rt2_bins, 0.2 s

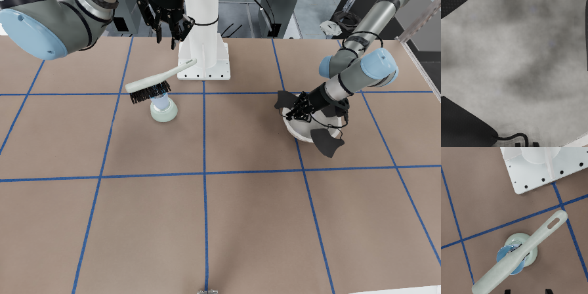R 310 -101 347, -9 -22 -97, 32 92 -24, 39. L 404 339 94, -7 -41 -91, 98 -19 1, 16. Camera 803 5 703, -41 7 -91, 6 100 5

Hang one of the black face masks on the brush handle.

0 128 126 132 138 124 128 140 128 128 128 128 128 128 207
